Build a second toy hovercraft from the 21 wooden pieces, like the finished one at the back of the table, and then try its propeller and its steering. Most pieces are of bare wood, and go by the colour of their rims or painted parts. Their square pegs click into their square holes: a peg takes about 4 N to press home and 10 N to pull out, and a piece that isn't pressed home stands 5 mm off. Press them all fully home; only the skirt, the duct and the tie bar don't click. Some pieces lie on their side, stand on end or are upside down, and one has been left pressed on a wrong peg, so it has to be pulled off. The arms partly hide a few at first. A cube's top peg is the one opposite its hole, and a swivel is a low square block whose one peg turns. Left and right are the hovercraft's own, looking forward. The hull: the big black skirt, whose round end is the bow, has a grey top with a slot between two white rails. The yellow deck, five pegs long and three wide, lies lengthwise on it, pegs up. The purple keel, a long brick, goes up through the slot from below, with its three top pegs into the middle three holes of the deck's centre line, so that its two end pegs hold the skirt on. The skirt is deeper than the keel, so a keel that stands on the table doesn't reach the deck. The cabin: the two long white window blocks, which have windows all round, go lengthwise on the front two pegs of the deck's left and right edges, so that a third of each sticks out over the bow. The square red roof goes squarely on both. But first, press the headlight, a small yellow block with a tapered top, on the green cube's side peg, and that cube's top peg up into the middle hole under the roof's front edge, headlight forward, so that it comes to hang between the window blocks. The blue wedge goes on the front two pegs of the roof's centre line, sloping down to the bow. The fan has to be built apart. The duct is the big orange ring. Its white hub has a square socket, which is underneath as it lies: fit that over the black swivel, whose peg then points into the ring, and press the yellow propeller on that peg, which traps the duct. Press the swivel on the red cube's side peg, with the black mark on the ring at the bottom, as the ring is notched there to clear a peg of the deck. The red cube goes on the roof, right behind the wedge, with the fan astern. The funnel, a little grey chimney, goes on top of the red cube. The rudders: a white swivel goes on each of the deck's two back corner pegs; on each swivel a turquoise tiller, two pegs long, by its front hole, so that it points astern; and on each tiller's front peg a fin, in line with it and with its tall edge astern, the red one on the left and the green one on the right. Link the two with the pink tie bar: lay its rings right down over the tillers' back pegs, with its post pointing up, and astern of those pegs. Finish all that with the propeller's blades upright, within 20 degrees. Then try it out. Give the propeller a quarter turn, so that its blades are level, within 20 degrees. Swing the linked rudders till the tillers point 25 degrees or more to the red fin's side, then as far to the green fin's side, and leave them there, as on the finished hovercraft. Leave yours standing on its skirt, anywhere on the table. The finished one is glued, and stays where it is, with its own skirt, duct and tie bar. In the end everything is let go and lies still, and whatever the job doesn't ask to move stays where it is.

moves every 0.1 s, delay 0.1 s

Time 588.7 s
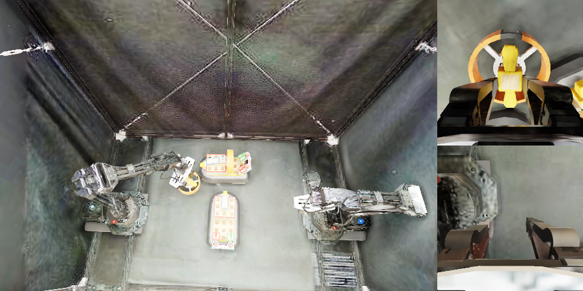C564 R591759301499600500400499503045 L463788342510599496451501413030

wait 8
L500501501
hold
hold
hold
hold
hold
L500501500
L500502500
L499504499
L498505499500500502490
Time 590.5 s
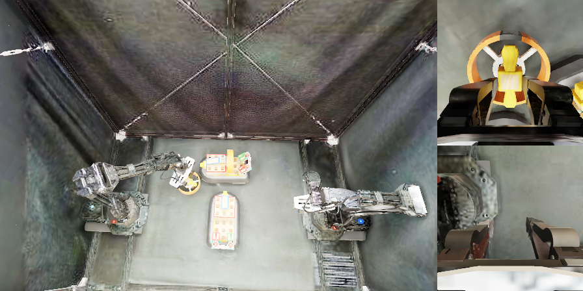C564 R591759301499600500400499503045 L463789342510599496451501413031

L498505499
L498505499499500502490
L499504499
L499504499
L499503499
L499503499
L499503499
L499503499
L499503499
L499503499
L500501499500500501490
L501497500501500499490
L500497500
L501496500
L501496500
L501496500
L501496500
L501497500
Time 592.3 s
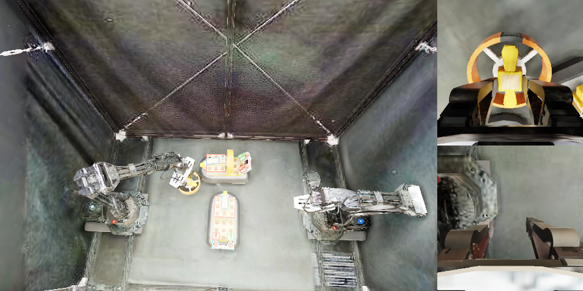C564 R590759301499600500400499503045 L462789342509600496451501413031

L502496500
L502496500
L501497500
L501497500
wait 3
